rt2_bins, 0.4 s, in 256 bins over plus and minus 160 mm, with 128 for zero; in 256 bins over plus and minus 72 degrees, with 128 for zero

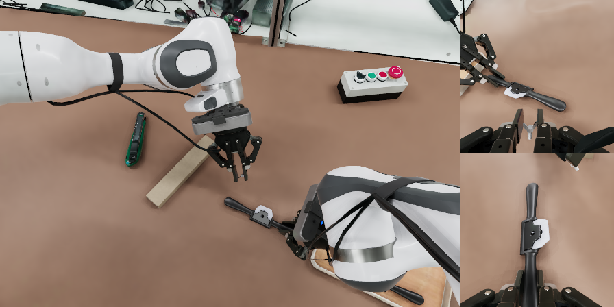R 363 -95 15, 16 55 -82, 96 -28 0, 19. L 455 34 79, -64 -32 -70, -21 95 -24, 21. Camera 158 5 771, 45 8 -89, 17 -98 0

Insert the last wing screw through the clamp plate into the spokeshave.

0 128 128 128 128 128 128 255 102 102 126 123 139 128 255
